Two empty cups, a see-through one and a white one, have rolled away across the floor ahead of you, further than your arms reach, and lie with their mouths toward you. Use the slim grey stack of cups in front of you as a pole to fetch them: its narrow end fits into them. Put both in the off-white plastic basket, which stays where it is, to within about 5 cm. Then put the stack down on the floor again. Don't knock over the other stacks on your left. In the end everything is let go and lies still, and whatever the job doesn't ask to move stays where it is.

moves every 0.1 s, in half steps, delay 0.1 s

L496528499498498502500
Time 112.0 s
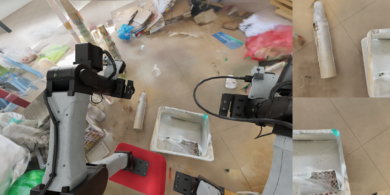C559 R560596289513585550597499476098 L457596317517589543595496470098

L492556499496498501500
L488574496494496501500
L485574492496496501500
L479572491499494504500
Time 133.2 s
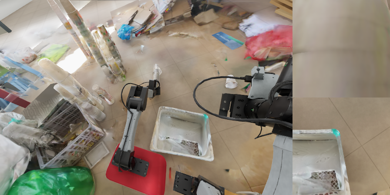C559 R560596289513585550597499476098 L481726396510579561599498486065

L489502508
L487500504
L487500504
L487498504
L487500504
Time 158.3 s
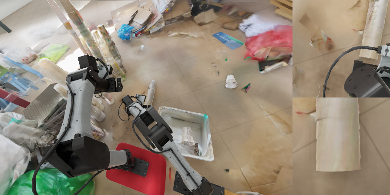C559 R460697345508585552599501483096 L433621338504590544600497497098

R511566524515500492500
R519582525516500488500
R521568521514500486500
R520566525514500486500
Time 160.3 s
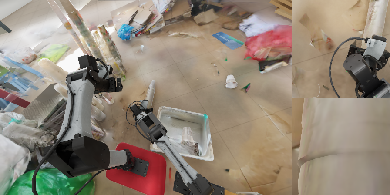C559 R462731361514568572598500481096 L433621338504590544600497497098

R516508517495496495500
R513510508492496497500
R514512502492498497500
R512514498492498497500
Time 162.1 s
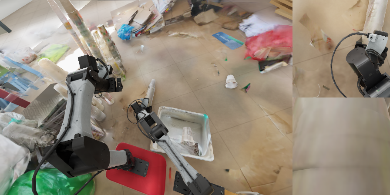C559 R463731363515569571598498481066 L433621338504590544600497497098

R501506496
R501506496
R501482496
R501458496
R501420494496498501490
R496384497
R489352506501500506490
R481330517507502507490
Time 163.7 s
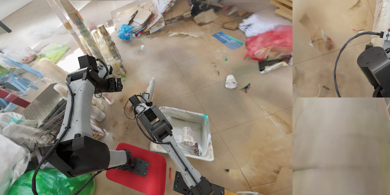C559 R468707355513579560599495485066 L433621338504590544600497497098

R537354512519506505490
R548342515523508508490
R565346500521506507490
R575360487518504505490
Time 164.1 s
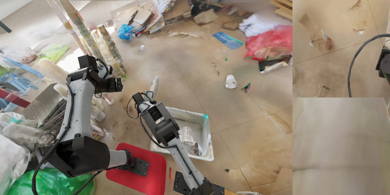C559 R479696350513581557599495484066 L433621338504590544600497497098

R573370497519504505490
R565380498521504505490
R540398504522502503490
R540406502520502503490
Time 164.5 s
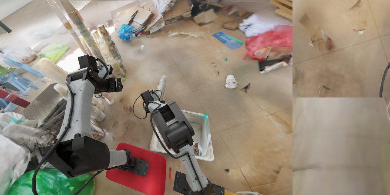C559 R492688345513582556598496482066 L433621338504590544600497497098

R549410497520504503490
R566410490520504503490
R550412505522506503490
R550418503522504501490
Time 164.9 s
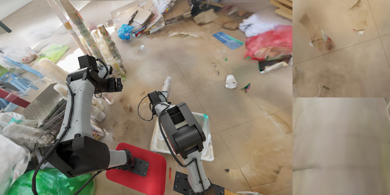C559 R502685340513583554598497481066 L433621338504590544600497497098

R553424498520504501490
R569428488518504501490
R554428502520506501490
R552430502520504501490
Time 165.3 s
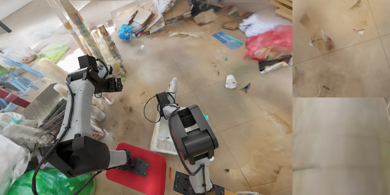C559 R513684335513584552598497479066 L433621338504590544600497497098

R555432498520502501490
R568434490520504501490
R554434502520504499490
R553436500521502497490
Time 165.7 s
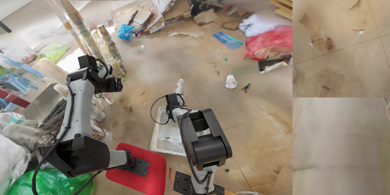C559 R523683330513585551597498477066 L433621338504590544600497497098

R555438496520502499490
R571440488518502499490
R557440500519502497490
R554440502519502497490
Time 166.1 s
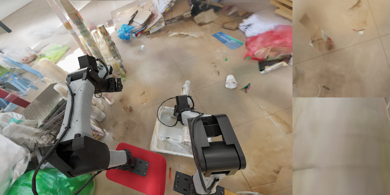C559 R534683325513585550597499476066 L433621338504590544600497497098

R557442498519500497490
R572444491519502497490
R557444500519502495490
R555446500517500494490
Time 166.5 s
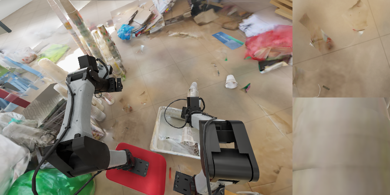C559 R544682320513586549596500473066 L433621338504590544600497497098

R559446497517498494490
R574446489517500494490
R557448496517500492490
R555450496515498492490
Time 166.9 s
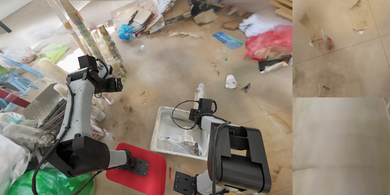C559 R555681316514586548596501471066 L433621338504590544600497497098

R559454495515498494490
R577454487515500492490
R558456492513498492490
R555462496513496492490
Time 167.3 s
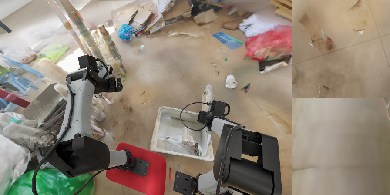C559 R566682311514587548595502469066 L433621338504590544600497497098

R561468499513496492490
R577474497513498492490
R560476505511496492490
R560484515511494492490
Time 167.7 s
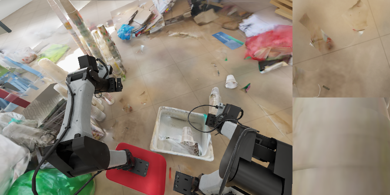C559 R575684305513588547595503468066 L433621338504590544600497497098

R571488527514494490490
R589494525514496488490
R571484527514496488490
R568488530514496488490
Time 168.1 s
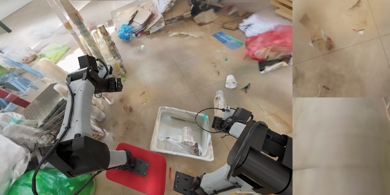C559 R584689303512588546595504468066 L433621338504590544600497497098

R574494535514494488490
R586506533514496488490
R568494530512496488490
R568494532512496488490
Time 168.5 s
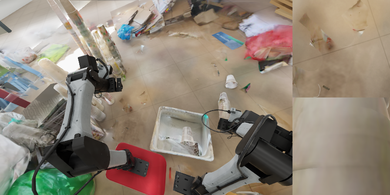C559 R593696303511588545595505469066 L433621338504590544600497497098

R578496536514496486490
R590506532512498488490
R573496527512498488490
R569496539512496488490
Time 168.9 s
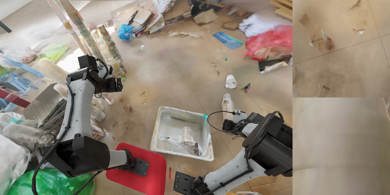C559 R602703303511588546595505468066 L433621338504590544600497497098

R571502553512494488490
R567500554512496488490
R554496559512498488490
R541490565512498490490
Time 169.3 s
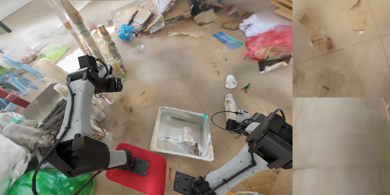C559 R609710306511588547595504470066 L433621338504590544600497497098

R538486570512498488490
R532476559512500490490
R524472558512500490490
R524472556512502490490
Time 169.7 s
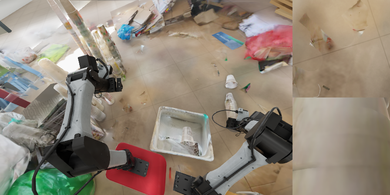C559 R612713311511587548596503471066 L433621338504590544600497497098

R524472556511502492490
R524472554511502492490
R524470554512502490490
R523470552509502491490
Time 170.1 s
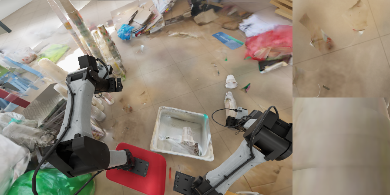C559 R613715314511587548596504471066 L433621338504590544600497497098

R521470552509502491490
R521470548509502491490
R518470541509502491490
R517468537507502491490
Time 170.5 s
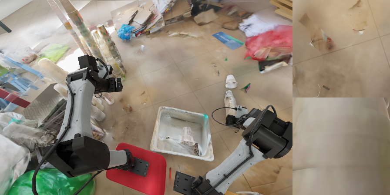C559 R614716316512586549596503472066 L433621338504590544600497497098

R515468535507502491490
R515466533507502491490
R513466532507502491490
R513466532507502491490
R516468531507502491490
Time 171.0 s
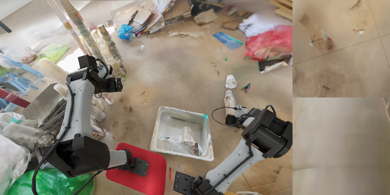C559 R613716318511586549596504472066 L433621338504590544600497497098

R519470523507504491490
R520472515505504493490
R515478506503502494490
R513478506
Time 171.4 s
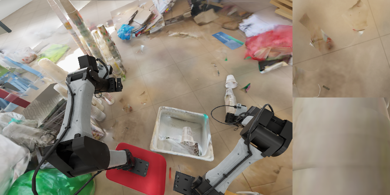C559 R614715320514585551596502471066 L433621338504590544600497497098

R509480505
R509480507
R507482505
R506488503
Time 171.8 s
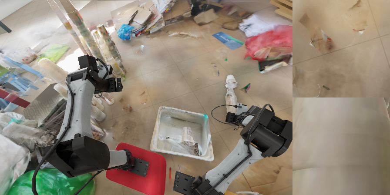C559 R615713320515584551596501471066 L433621338504590544600497497098

hold
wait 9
R501504504
R503508509502500502490
R508510517
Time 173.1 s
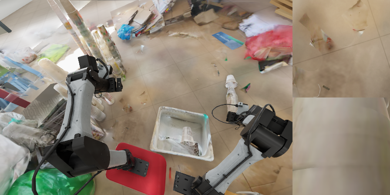C559 R616711321516584553596500471066 L433621338504590544600497497098

R507518519502502502490
R503532523501502504490
R497548522501502506490
R492562523501502508490
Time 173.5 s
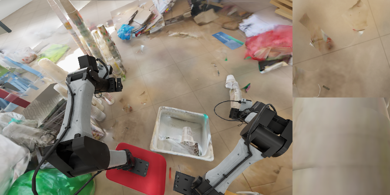C559 R622707327520580556596497471066 L433621338504590544600497497098

R491568523501502510490
R492568527501502508490
R493564531501502508490
R491566533503502509490
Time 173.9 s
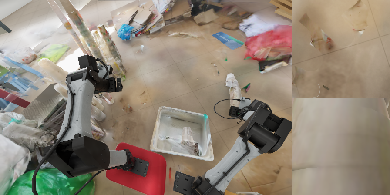C559 R624711333520579558596497471066 L433621338504590544600497497098

R489568531503502509490
R488570525501504508490
R486570524501502508490
R489568523501502508490
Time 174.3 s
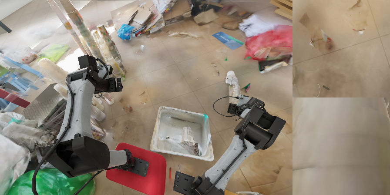C559 R626715340521577561596497471066 L433621338504590544600497497098

R489566521501502508490
R484562510499502508490
R481562503499502510490
R481562503499502510490
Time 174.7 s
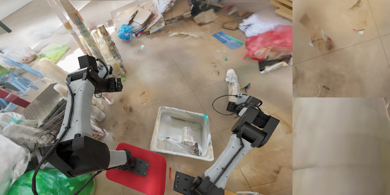C559 R627717344522575562596497471066 L433621338504590544600497497098

R481562503499502510490
R480560501499502510490
R480560499499502510490
R480560501499502510490
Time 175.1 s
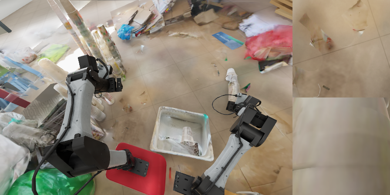C559 R628719346522574563595497470066 L433621338504590544600497497098

R480560501499502510490
R478556497499502510490
R477554494497500510490
R477552491497500510490
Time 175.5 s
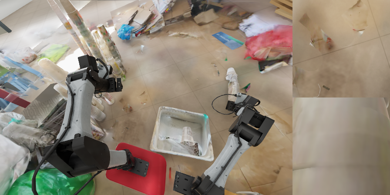C559 R628720347522573564595497470066 L433621338504590544600497497098

R477550491497500510490
R475552490497500510490
R475550490497500510490
R477546491497500508490
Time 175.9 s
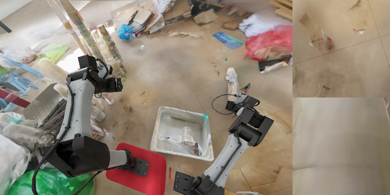C559 R628722347522574564595498470066 L433621338504590544600497497098

R485528494497500506490
R494508499
hold
hold
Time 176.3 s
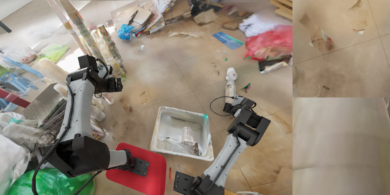C559 R625727346520575563595500470066 L433621338504590544600497497098

R502500502502500498490
R502504502
R502508502507500497490
R502516500506500499490
R498522498506500499490
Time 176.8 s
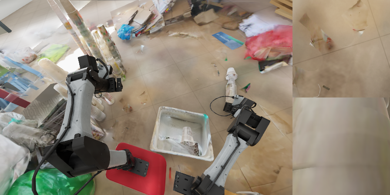C559 R626726348521572566595499470066 L433621338504590544600497497098

R499526496504500501490
R501524496506502499490
R505518497506502499490
R507510497
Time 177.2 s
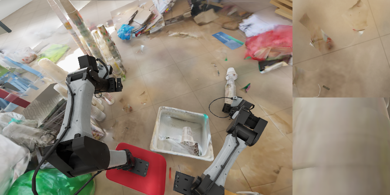C559 R626730348522570568595499470066 L433621338504590544600497497098

R505508495
R507502497
R507500497
R507500497
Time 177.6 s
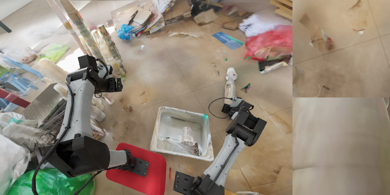C559 R625730348521570568595500470066 L433621338504590544600497497098

R507500497
R506500499
R504502499
hold
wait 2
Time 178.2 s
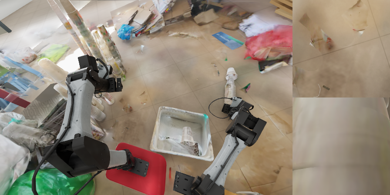C559 R625731348522570569595500470066 L433621338504590544600497497098

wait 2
R502500498500500498514
R502500498500500498514
R500500498500500500512
R497506491
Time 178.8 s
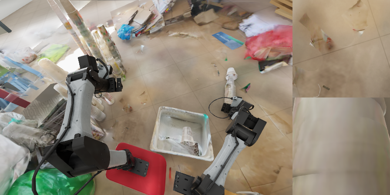C559 R626730349522568570595499470078 L433621338504590544600497497098

R497506493
R497508493
R495506491502500498500
R494506489509500497500
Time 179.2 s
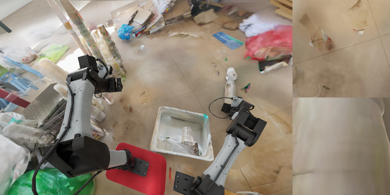C559 R627729349523567570595499470078 L433621338504590544600497497098

R490510482517500494500
R483518475519500497500
R478524472520500499500
R474532470520500499500
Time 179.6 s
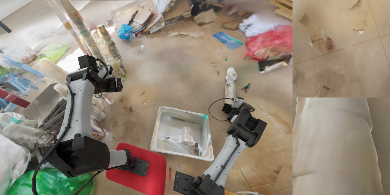C559 R628725349528553580595495470078 L433621338504590544600497497098

R475540478512500504500
R478544487503500509500
R484534498499500508500
R494518511
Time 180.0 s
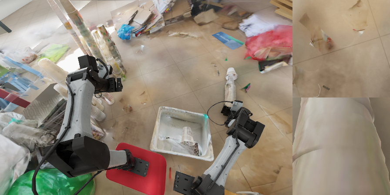C559 R626730347528549583595497470078 L433621338504590544600497497098

R501506520
R499506522
R496512516
R494516513
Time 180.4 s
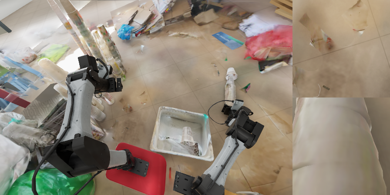C559 R629728350529548583595497469078 L433621338504590544600497497098

R492516515
R492516515
R488518512
R485520506
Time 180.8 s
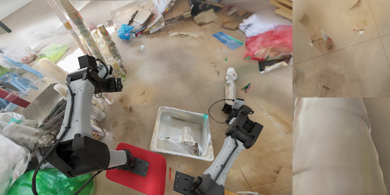C559 R630728352529547583595497469078 L433621338504590544600497497098

R483520504
R483520504
R483520504
R483520504
